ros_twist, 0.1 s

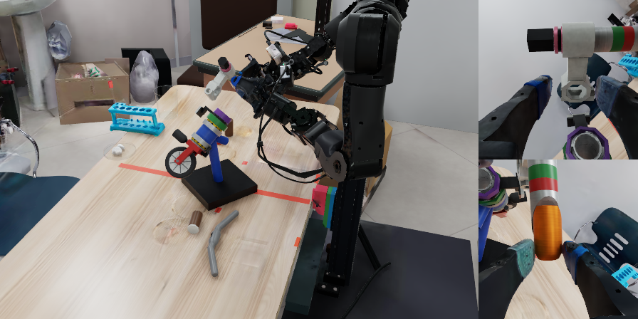R 329 -134 223, 60 80 -3, 73 -53 42, 24. L 301 -33 270, 93 -31 21, -4 -65 -76, 38. Camera -55 1004 776, 27 -79 -55, -95 -32 0

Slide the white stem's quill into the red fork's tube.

right_twist: {linear: {x: 0.000, y: 0.000, z: 0.000}, angular: {x: 0.00, y: 0.00, z: 0.00}}
right_gripper: {position: 0.000}
left_twist: {linear: {x: -0.004, y: -0.009, z: -0.018}, angular: {x: -0.06, y: -0.14, z: -0.08}}
left_gripper: {position: 0.039}
